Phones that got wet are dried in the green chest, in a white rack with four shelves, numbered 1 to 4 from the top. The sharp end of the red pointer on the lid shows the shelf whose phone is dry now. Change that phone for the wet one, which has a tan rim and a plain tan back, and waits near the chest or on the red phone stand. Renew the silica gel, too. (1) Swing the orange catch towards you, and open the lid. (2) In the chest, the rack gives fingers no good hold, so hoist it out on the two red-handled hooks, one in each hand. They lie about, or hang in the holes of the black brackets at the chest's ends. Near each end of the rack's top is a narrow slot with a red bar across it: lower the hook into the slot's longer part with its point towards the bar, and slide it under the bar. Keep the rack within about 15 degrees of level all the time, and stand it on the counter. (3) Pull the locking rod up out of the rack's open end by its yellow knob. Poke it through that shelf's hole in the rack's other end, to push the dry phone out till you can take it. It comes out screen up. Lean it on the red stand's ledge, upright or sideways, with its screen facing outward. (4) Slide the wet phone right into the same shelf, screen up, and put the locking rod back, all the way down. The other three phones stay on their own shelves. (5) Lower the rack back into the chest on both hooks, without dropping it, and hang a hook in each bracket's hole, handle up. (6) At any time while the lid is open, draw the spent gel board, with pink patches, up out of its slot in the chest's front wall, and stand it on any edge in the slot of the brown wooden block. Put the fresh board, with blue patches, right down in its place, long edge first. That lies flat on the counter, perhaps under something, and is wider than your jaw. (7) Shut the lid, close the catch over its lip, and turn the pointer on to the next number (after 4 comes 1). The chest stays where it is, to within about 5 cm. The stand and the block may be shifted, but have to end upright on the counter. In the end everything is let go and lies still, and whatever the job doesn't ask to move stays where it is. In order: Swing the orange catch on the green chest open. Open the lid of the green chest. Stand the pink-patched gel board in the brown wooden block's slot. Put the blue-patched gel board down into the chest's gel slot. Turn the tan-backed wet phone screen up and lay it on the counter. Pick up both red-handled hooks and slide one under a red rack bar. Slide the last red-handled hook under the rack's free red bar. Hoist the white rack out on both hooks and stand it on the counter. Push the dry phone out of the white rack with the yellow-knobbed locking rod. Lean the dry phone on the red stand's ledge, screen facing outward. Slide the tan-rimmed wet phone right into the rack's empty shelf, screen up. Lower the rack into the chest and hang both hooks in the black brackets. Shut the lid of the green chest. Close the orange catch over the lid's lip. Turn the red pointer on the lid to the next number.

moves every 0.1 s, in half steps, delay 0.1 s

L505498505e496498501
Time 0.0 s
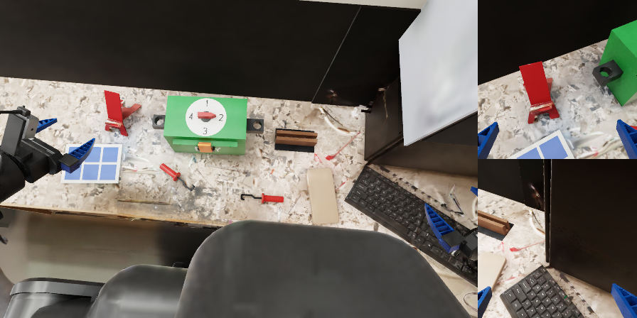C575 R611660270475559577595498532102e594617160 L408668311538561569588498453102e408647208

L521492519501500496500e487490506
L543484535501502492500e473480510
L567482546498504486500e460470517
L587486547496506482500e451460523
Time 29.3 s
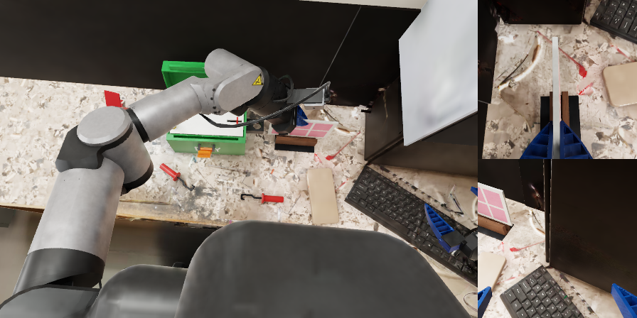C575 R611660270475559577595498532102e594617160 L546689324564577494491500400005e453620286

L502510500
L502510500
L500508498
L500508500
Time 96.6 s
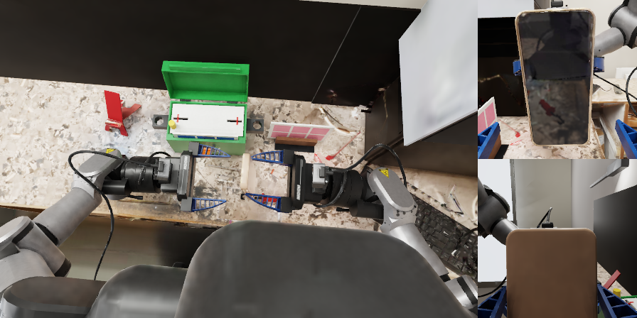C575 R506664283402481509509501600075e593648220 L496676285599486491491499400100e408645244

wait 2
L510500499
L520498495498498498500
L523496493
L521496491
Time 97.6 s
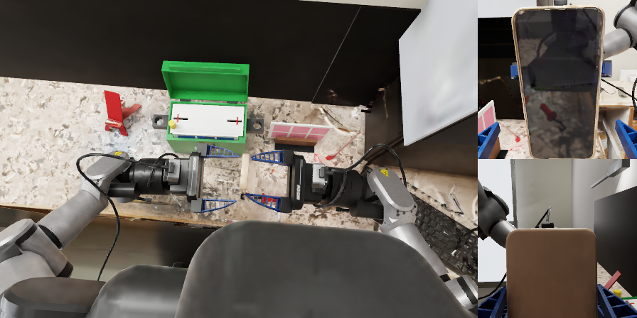C575 R506664283402481509509501600075e593648220 L502675284599485494493498400100e409646243

L511500494
L511500494
L513498494
L512500496
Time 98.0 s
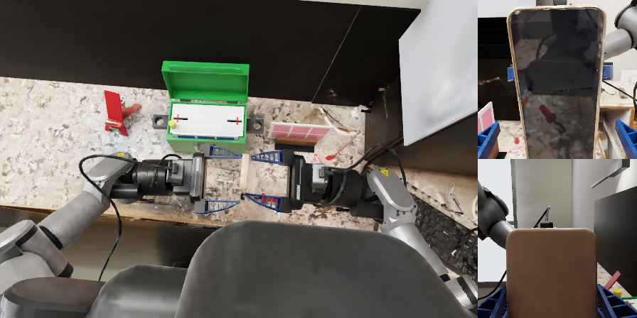C575 R506664283402481509509501600075e593648220 L503675284599486494494498400100e409646242

L512498496
L512498496
L512498496
L512498496
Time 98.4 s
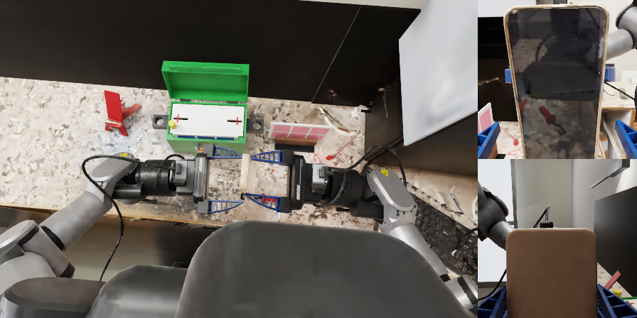C575 R506664283402481509509501600075e593648220 L505675284599486494494498400100e409646242

L512498496
L512498496
L512498496
L512496496
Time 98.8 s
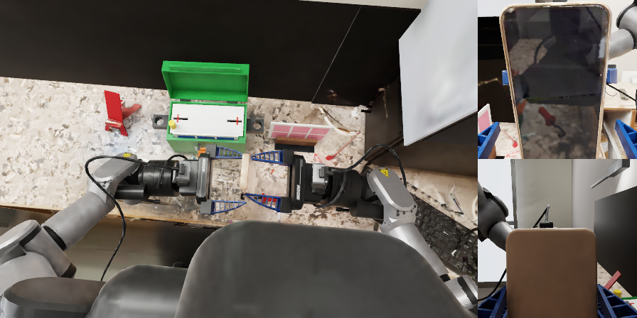C575 R506664283402481509509501600075e593648220 L507675283599486494494498400100e410647242

L510496497
L506498497500500500460
L504500497500500500460
L501500496500500498464
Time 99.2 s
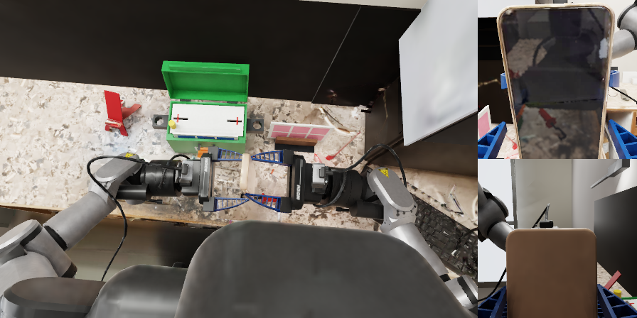C575 R506664283402481509509501600075e593648220 L508674283599486494494498400082e410647242

L502500498500500500477
L502500498500500500477
L502500498500500500477
hold
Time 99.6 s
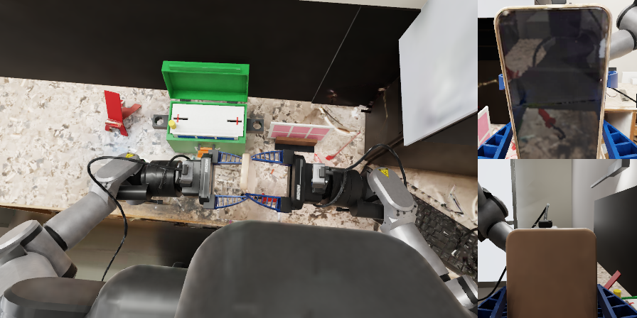C575 R506664283402481509509501600075e593648220 L508674283599485494494498400075e410647242

hold
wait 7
R500500500500500500521
R500500500500500500521
R500500500500500500518
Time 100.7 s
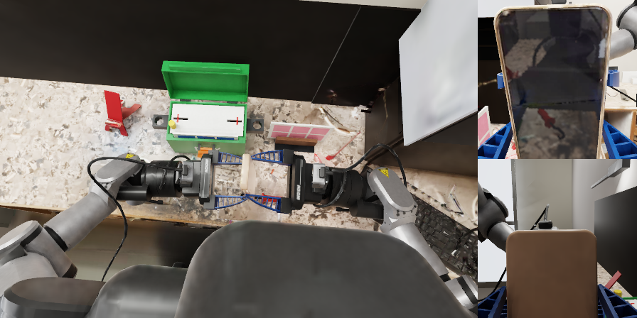C575 R506663283402481509509501600085e593648220 L508675283599486494494498400075e410647242

R502502502
hold
hold
R502504502
R510506499506502497493 L488502502
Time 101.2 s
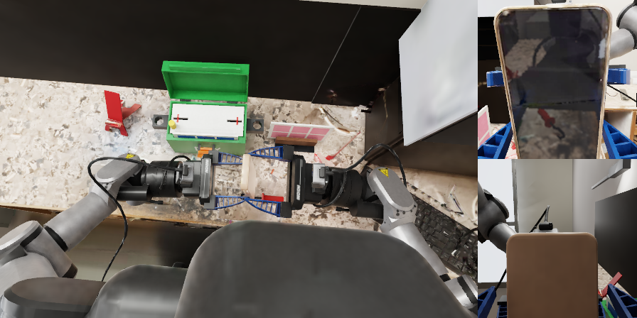C575 R506663283402481509509501600095e593648220 L508675283599486494494498400075e410647242

R517508494509502495493 L476504501498500502490
R521510493511502494495 L470508504497498504490
R521510493511502494500 L468508504499498504490
R519510493509502495500 L474506501499500504490
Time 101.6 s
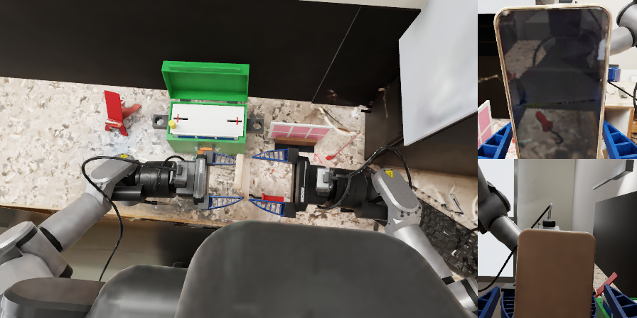C575 R509664282402483508509494599088e594648218 L504676283599487494494497400075e408646241

R513512490515504494490 L472506504
R505512489523504491490 L470506504499498504490
R503510490523504491495e515490490 L472508504499498504490
R503508490523504493490e517490490 L474508501495498509490
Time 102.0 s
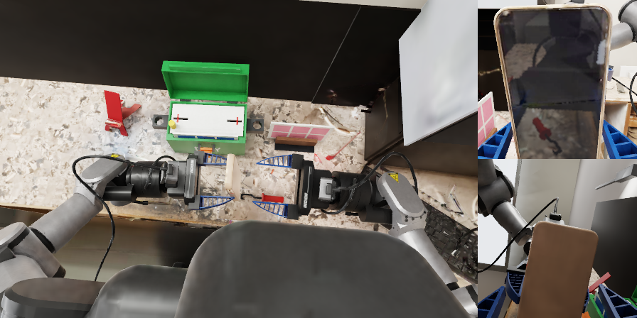C575 R511666280401486508511480597079e596647216 L499677283599489495494495400075e406644241

R500512484525502491490 L474510503493496511490
R500512488521502491494 L474510501495496511490
R503510490521504491489 L476510501495496511490
R503510490525506491490 L474512501494496513490
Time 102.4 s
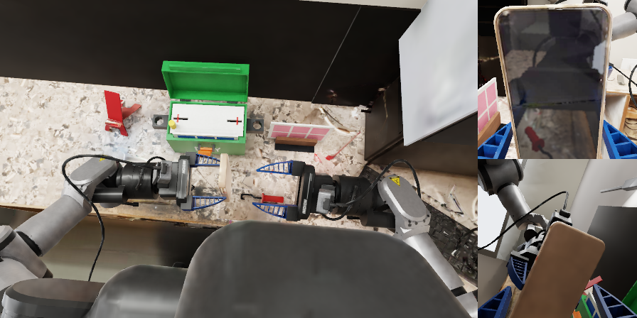C575 R511667278401490508511463592067e597646214 L494679283600496497497491400075e401641239

R501508490523504491494 L474512501495498511490
R501510490523504491490 L474510501495498511490
R503510490525504491490 L474512501494496513490
R503510490521504491494 L476512499495496511490
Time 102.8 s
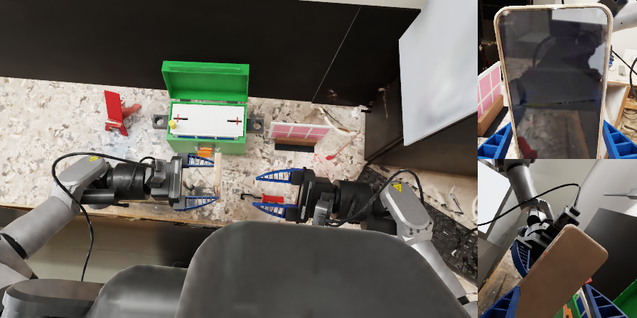C575 R510669276401495509511446584053e598646210 L489681284600504500500487401075e398637238

R503510490523504491492 L474512499495498511490
R503510490525504489493 L472512502494498513490
R501510492521502489500 L476512501494498513490
R501510492521502489495 L475512497493498511490
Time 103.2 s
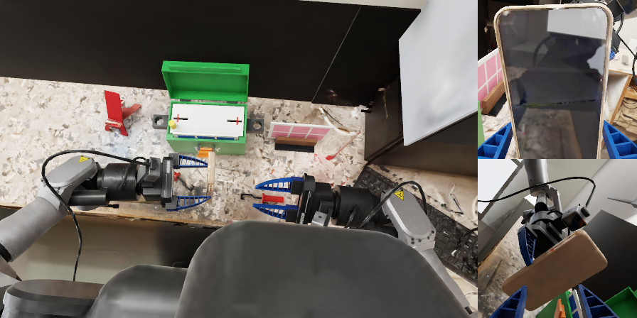C575 R510671274401500511508432573043e598645206 L484683284599512501503482402075e394633237

R503512492524502487495 L473514497494498513490
R503512492521502487500 L474512499494498513490
R503512492521502487500 L476512499494498513490
R503514492524500485500 L474514499492498513490
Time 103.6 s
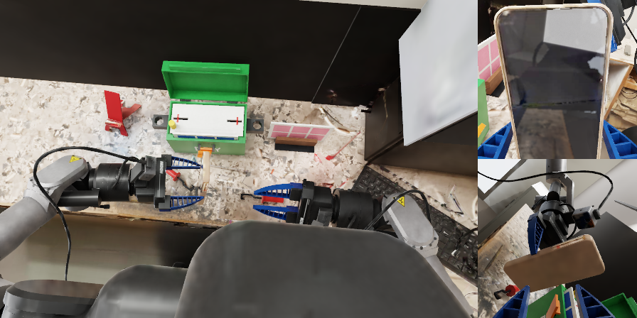C575 R510673272401506512502421561039e599644203 L480685284598520502507478403075e391628237

R503512492520500485500 L476512499494498513490
R503512494520500485500 L474512499494498513490e489482493
R503514492522500483500 L473512497492498513490e489480495
R503512494520502485500 L474510501494498513490
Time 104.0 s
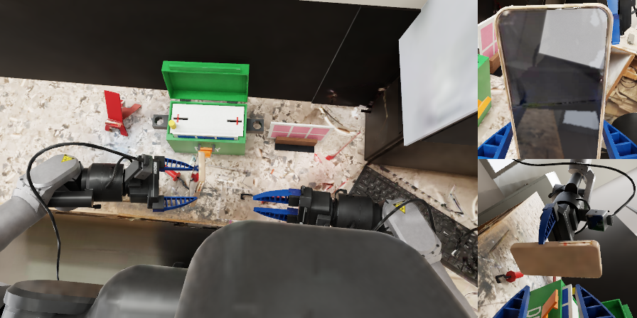C575 R511675270402515513493412547039e600643200 L475688284596528502510473404075e388624237

R503512494520500485500 L474510501492498513490
R503514494520498483500 L474512499490498515490
R501512494518498486500 L476512501492500515490
R501514494520498483500 L476510501492500513490
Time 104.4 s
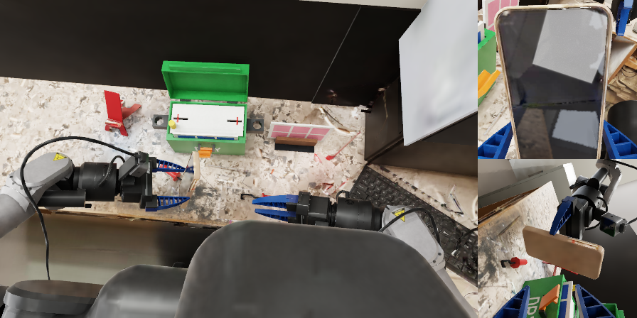C575 R511678269404523515483407534039e601641197 L470690283593537502515467407075e386620237

R503516494522496481500 L474512501490500515490
R501512494518496486500 L476512501492500515490
R501514494516494486500e499498494 L476510503492500515490
R501518494518492482500 L472510502490498515490
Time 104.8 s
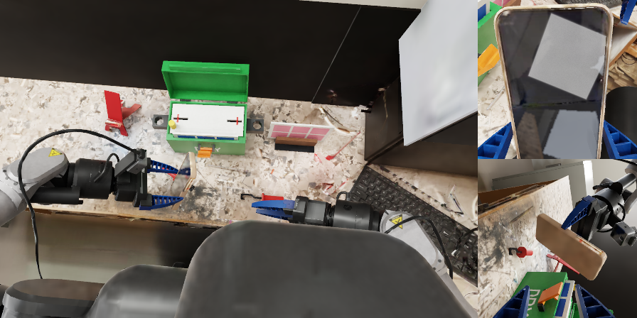C575 R511680269407532517471406519039e602640196 L465693283589546499519462410075e385615239

R502514498518494484500 L474510503492500513490
R502512498518492484500 L476510501490500515490
R501516496518490482500 L472512502488500518490
R500514498516490484500 L474510503490500515490
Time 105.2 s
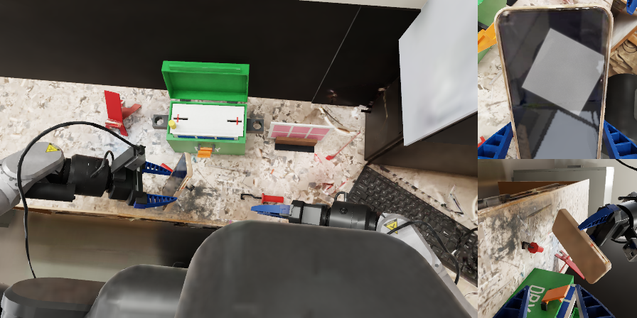C575 R512684268411542516458409506039e603640196 L460695283583555495524456413075e384611242

R500514500514488484500 L474510503490500515490
R502516502516486482500 L472510504488500518490
R500514500516488484500 L474510503490500515490
R500514500514488484500 L474510505492498515490
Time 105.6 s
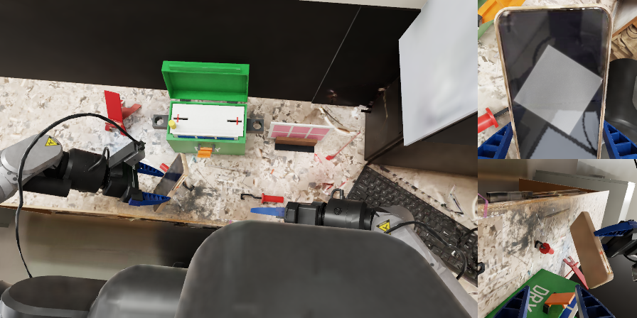C575 R512687268415551514448415492039e604639199 L455697283577563490530451418075e385608245

R500516500516486482500 L470512504490498517490
R502514502514486484500 L472510504492498515490
R500512500514486484500 L474510505492498515490
R502516502516484482500 L470512504492498517490
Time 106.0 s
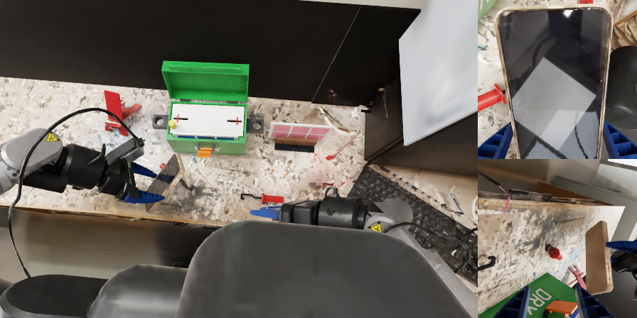C575 R512690268421559512439423478039e605639203 L450700283570570487536449422075e385606247

R500512500514484484500 L474510505494498515490
R502514502514484484500 L474510505496496517490
R503514504514484482500 L472512506496496519490
R503512504512486484500 L474510505496498515490
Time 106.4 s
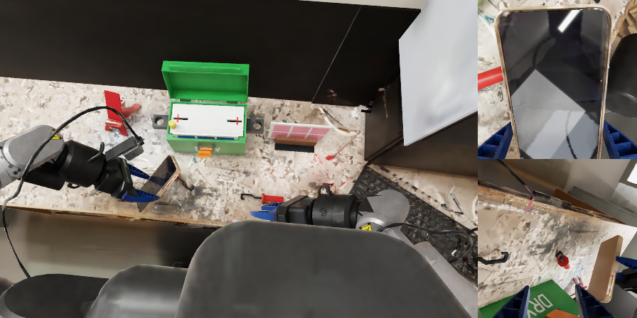C575 R513693269427568510434434464039e605639207 L445702283562577484544449426075e385604249

R501510504512484486500 L475510507496496515490
R503514504514482484500 L471512508496496517490
R501514504514484484500 L475510507498498514490
R498512502512482486500 L475512507500496516490
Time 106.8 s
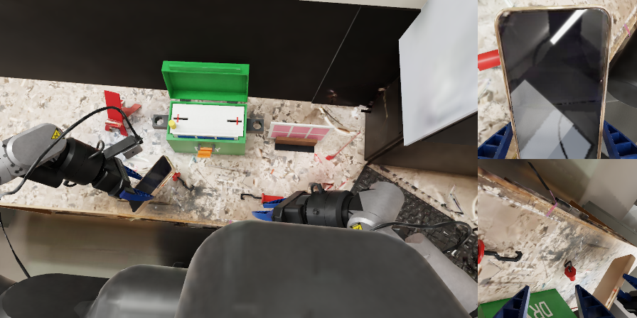C575 R514696270434575509432446451039e605640212 L440705284554582483551451429075e386603250

R501512504514480484500 L472514506502494518490
R503512508512484484500 L476510505502496516490
R501510504512482486500 L474510505502496516490
R501512506514480486500 L473512510504494516490
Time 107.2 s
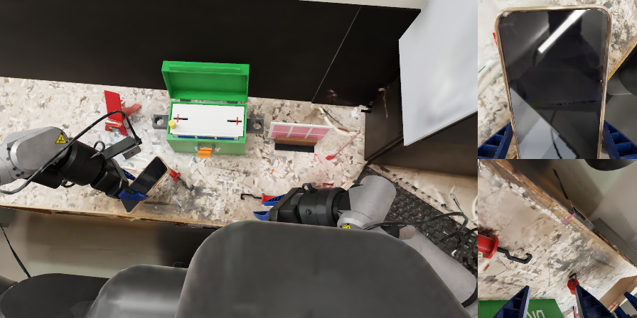C575 R514699271442581508433459438039e604640217 L435708284545588484559458432075e386601251

R501512506510482487500 L475510507504494516490
R501512506510482487500 L475512507504494516490
R503514508512480486500 L475512507504496516490e497500496
R503514506510482487500 L477510507504496516490
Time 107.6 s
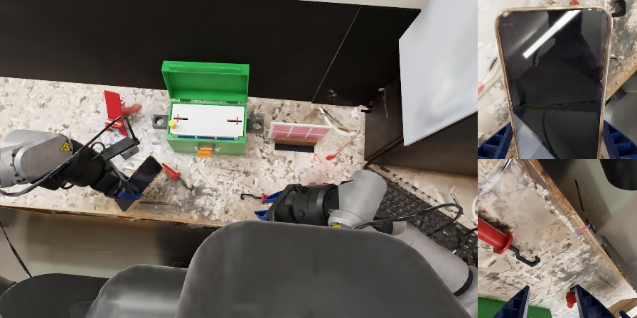C575 R515701272449586508439471426039e603641222 L430710285535593488567466434075e386600251

R503514508510480487500 L479512507504494516490
R503512508510478487500 L477514507506494515490
R503512508510482487500 L477512507506496515490
R503512508510480487500 L477510507506496515490
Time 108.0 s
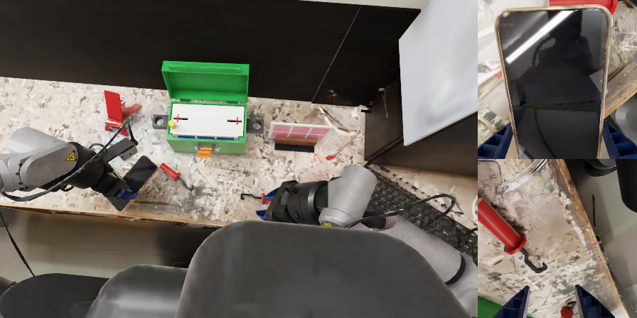C575 R516704273457590508448482416039e602640228 L426713286525596492573475436075e385600251

R503514508510478487500e501484542 L475512509506494515490
R505512509509480489500e503480542 L477510509506496515490
R507512509509480489500 L481510509506496513490
R505510509509482489500 L485512506506496511490
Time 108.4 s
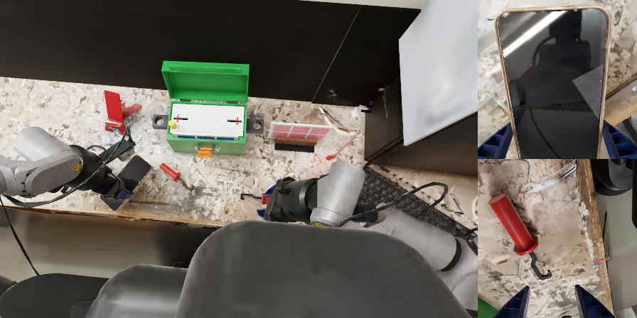C575 R516706274463593508460492409039e601639234 L421716287514599496578486439075e386600251

R505510507507484489500 L485512506506498511490
R503508506505486491500 L488508504503498508490
R503508506505488491500e500482530 L492510503503498506490
R503508506505488493500e502480530 L493512505
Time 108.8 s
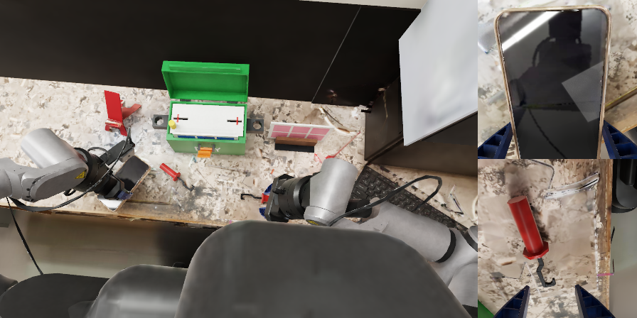C575 R517708276469595508470498405039e600638239 L418718287508600499580493441075e386601251

R505508507507488493500 L494514503503500504490
R505508505505490493500 L492512503
R503506504503490494500 L496510503501500504490
R503506504503492496500e499486520 L494510503
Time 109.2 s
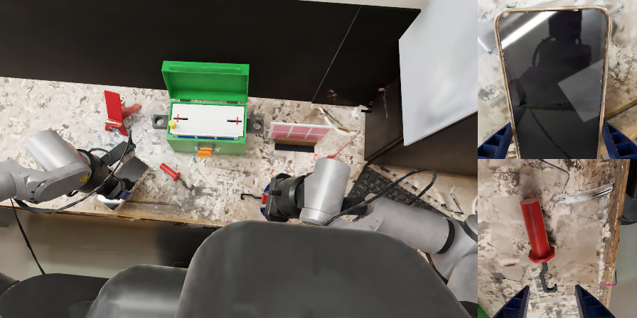C575 R518709277472596510478503403039e599635243 L417720287505600499581495442075e386603252

R502504502503494496500e503484520 L496508503
R504504503503494496500 L495506505502498502490
R503504504503494496500 L497506504
R504504503503494496500 L496508503
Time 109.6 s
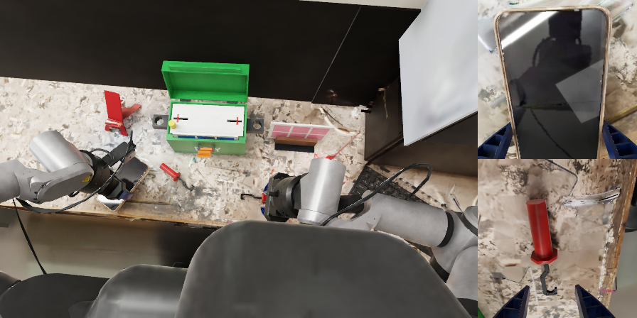C575 R518710277475596510482506402039e599633246 L416722288504600499582496442075e387604252

R502504502501494496500 L496508503502500502490
R503504504502494498500e500486518 L494508503
R501506504504494497500e501484520 L496506503502500502490
R505506505503494496500 L496506503
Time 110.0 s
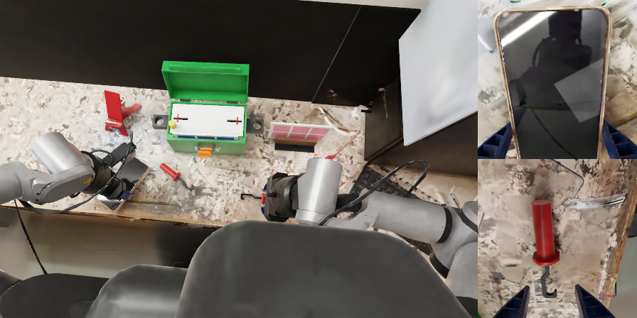C575 R518711277476596511487508401039e598632248 L416723288503600500582498443075e387605252

R503504504501494496500 L496508503501500504490
R503504504503494496500 L496508503
R502504502503494496500 L496506503
R502504500502494498500 L497504504
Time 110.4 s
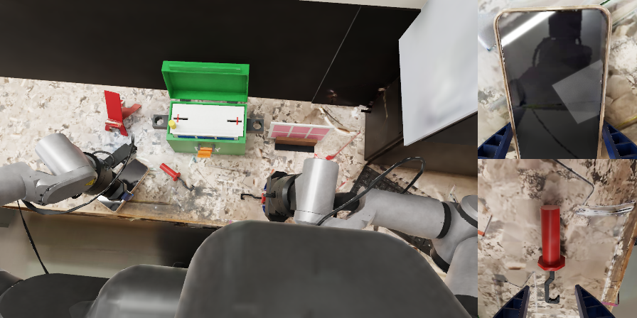C575 R519712278479597512491510401039e598631250 L415725287501600500582499443075e387606253

Re500490512 L497504504
Re499490510 L498502502
hold
hold
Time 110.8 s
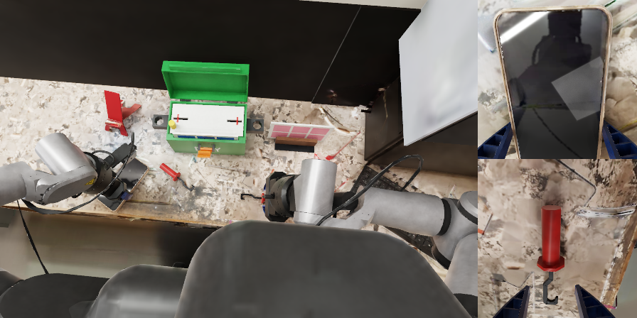C575 R518712278479597512493511401039e598630252 L415725288501600500582499443075e388606253

hold
hold
hold
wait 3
L500500500500500502524
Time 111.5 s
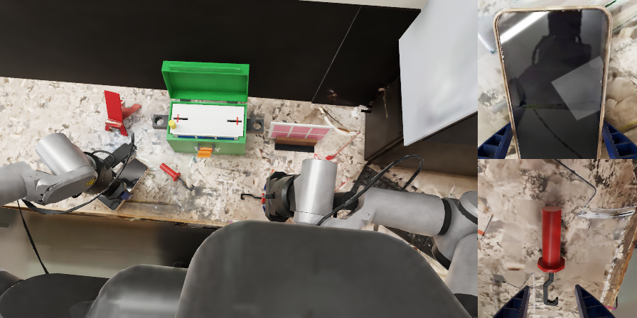C575 R519712278479597512493511401039e598630252 L415725288501600501582499443075e388606253

L500500500500500502524
L500500500500500500519
hold
hold
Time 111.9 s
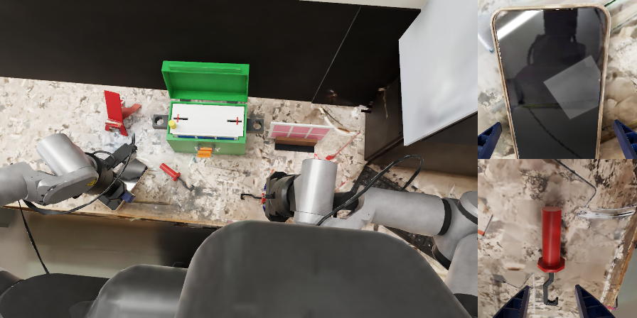C575 R519712278479597512493511401039e598630252 L415725288500600501582500443097e388606253

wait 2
L505466505498492498493
L511434507496484497493
L518446516494476497479
L524476515489470495482
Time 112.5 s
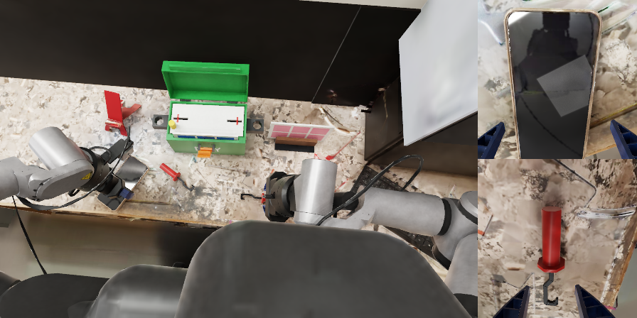C575 R519712278479597512493511401039e598630252 L416718288502600498587497450088e387603253

L530494514487466494474
L528496516489466493483
L528498514489466493480
L528496514487466494487
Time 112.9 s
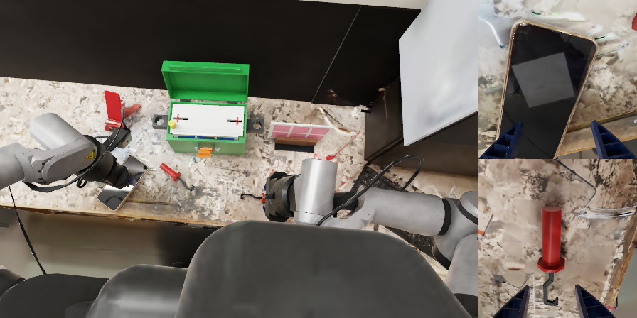C575 R519712278479597512493511401039e598630252 L422716290508599490596490473057e389605256

L530496514487466494486
L530496516487466494492
L528498514487466494492
L528496514489466493500
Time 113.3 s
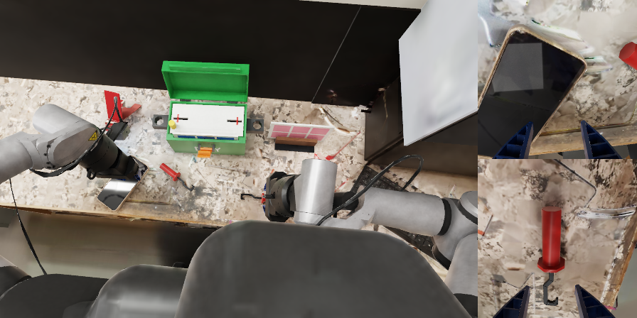C575 R519712278479597512493511401039e598630252 L427716292516597483599484499040e392608259

L528496514487466494500
L530496514487466494500
L530498514487466496500
L528498512487468496500
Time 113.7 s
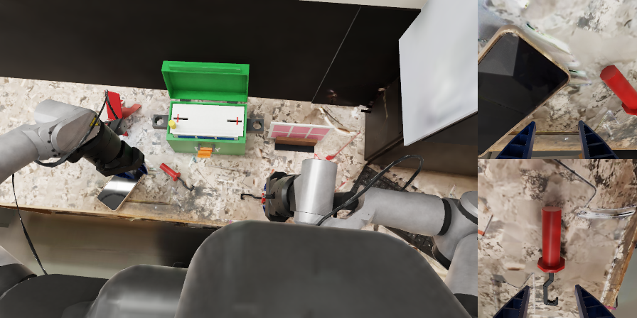C575 R519712278479597512493511401039e598630252 L433715294525595479595481526037e394611261

L517498510493480495500
L515496508496482497500
L517498508492478497500
L519498508491480495500
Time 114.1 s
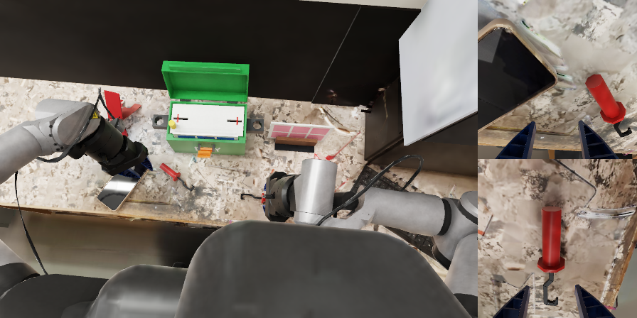C575 R519712278479597512493511401039e598630252 L437715296531592478588481543037e396613262

L517498508491480495500
L517498508494480497500
L515500506494482497500
L515500504494486497500
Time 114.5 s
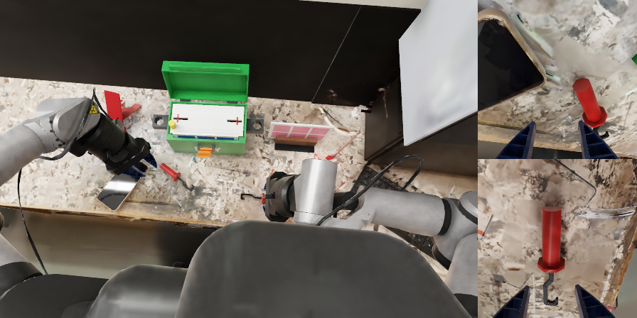C575 R519712278479597512493511401039e598630252 L440715298537590478580481556037e397615263

L513500504494486497500
L513498504496486497500
L508498503496488499500
L508500503496488499500
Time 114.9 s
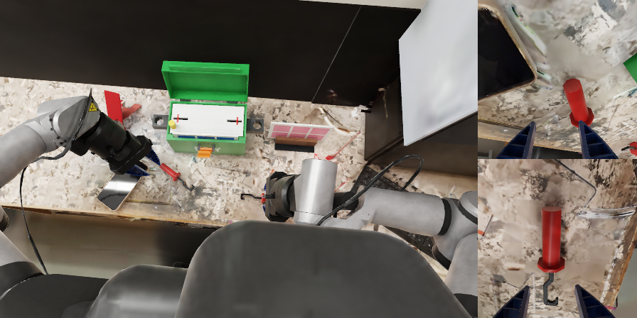C575 R519712278479597512493511401039e598630252 L442715299541589478574482565037e398616263

L511498505496488499500
L510498503496490497500
L510500503496490497500
L508500503496490499500
